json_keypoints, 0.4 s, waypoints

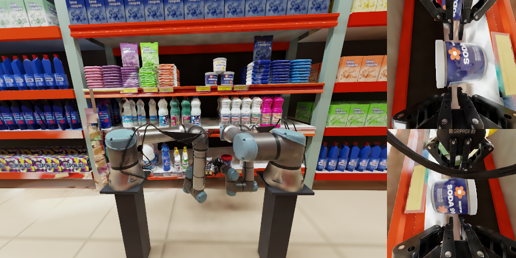R 586 -117 -334, 92 34 -19, 21 -3 98, 16. L 605 17 -329, 95 -21 -22, -21 4 -98, 15. Camera -559 14 277, 97 4 -25, 4 -100 -2
{"right": {"points": [475.4, -157.6, -310.8, 582.4, -116.7, -351.0, 589.9, -117.8, -316.0]}, "left": {"points": [490.0, 41.5, -303.1, 600.9, 17.6, -346.0, 608.3, 16.2, -311.9]}}

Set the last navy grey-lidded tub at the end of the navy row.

{"right": {"points": [479.1, -151.5, -307.2, 586.3, -110.6, -346.7, 593.6, -111.6, -312.3]}, "left": {"points": [492.2, 35.7, -299.6, 603.1, 11.6, -342.3, 610.5, 10.4, -307.6]}}
